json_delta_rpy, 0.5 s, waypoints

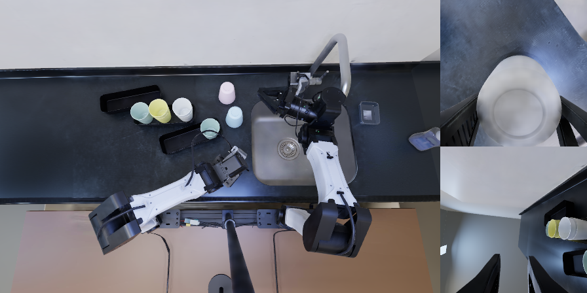R 386 -136 299, 42 90 -6, 9 -11 -99, 25. L 190 -39 70, 27 -23 -94, -66 -75 -1, 61. Camera 89 -20 875, 23 1 -97, 0 -100 -2

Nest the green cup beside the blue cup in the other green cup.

{"right": {"position": {"x": 0.5, "y": -0.4, "z": -0.1}, "rotation": {"roll": -0.5, "pitch": 0.2, "yaw": -0.6}, "grip": 0.27}, "left": {"position": {"x": -8.9, "y": 14.9, "z": 46.0}, "rotation": {"roll": 0.0, "pitch": 0.7, "yaw": -0.4}, "grip": 0.81}}
